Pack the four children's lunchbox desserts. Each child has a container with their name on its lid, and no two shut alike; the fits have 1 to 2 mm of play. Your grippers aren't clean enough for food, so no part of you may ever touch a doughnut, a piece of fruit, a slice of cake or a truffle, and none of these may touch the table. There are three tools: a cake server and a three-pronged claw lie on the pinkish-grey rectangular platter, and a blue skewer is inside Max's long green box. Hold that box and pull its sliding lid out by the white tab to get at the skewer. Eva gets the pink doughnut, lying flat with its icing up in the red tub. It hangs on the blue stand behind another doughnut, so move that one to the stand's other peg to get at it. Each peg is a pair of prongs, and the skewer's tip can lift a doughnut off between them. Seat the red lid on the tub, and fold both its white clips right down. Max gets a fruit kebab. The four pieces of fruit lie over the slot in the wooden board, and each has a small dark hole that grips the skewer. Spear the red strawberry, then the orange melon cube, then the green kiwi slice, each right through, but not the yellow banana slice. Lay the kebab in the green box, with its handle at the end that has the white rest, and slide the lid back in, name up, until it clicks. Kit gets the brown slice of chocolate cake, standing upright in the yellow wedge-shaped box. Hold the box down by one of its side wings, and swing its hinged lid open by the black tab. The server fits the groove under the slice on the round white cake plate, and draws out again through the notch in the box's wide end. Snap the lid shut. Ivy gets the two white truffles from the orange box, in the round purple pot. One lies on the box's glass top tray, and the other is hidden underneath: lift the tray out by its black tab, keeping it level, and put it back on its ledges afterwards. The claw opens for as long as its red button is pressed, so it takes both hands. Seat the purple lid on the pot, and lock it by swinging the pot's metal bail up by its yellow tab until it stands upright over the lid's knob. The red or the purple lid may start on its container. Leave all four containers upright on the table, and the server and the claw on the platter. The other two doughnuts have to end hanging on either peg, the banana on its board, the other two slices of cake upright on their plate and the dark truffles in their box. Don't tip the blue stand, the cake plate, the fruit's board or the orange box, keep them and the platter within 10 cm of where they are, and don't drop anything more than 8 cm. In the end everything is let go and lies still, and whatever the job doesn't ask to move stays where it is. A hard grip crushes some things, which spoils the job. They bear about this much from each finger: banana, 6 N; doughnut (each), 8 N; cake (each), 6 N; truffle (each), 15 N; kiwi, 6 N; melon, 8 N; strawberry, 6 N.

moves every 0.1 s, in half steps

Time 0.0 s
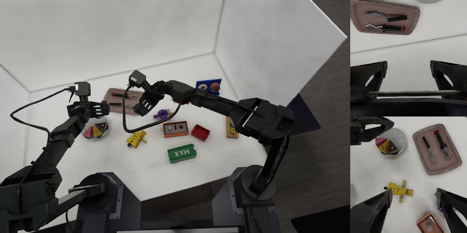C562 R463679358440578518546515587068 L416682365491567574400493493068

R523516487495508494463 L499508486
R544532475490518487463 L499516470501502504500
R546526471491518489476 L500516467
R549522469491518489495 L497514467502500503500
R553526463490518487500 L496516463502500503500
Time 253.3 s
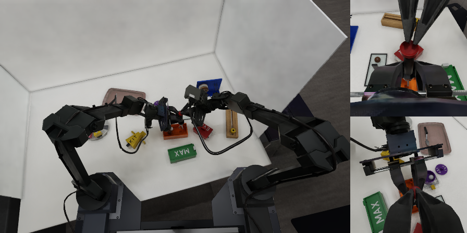C562 R506684352425565515521502598000 L507697355579561506511496401012

R497494502
R498494501
hold
hold
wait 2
R493494501500500500532 L488498502500512500490
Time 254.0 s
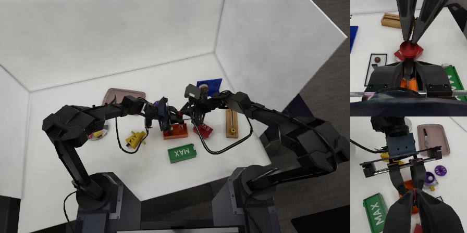C562 R506683353425564516522502598005 L507696355579561505509496400012

R486492501500500500532 L476496501500522500490
R476492499500498500522 L459498507498532501490
R472494497 L452504507497536502490
R479498496 L464506506498526501490
R482506496 L467510503498524501490
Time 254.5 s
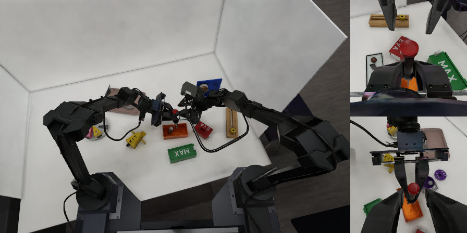C562 R502681353424563516522502598031 L501695356578561488487496401012

R483510498 L473510501498524501490
R482508496 L471510502498524501490
R486508496 L477508503498516501490
R489512496 L482512504498510501490
R492518496 L488516502500506500490
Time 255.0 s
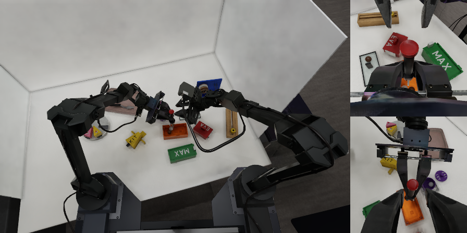C562 R500682354424563516522502597031 L497696356576561477474496403012

R493520495 L490516503
R493522495 L491518502500504500490
R493522491 L490516503
R497520490 L491512502
R500514490 L494508502
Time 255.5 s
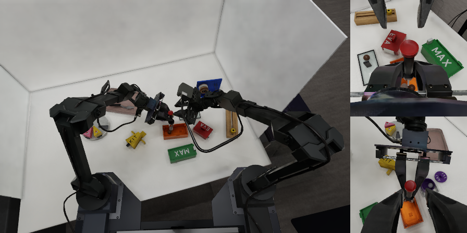C562 R499684355424563516523502597031 L496698356575562476472496404012

R498512488 L495504504
R498512488 L494506502
R498512488 L497504500
R500514490
R500510490
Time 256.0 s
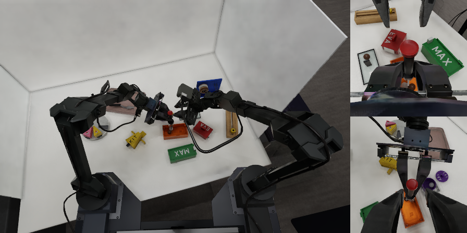C562 R499685354424563516522502598031 L496699356575561476472496404012

R501506494
R499502496
hold
hold
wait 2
R494502502500502500469
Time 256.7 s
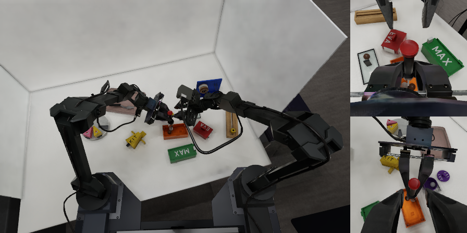C562 R499685353424564515521502598024 L496699356575561476472496404012

R485502504500502500469 L501500502502502499490
R478500502500500500483 L503502500
R477496506
R479494509 L501500502504500499490
R482492509
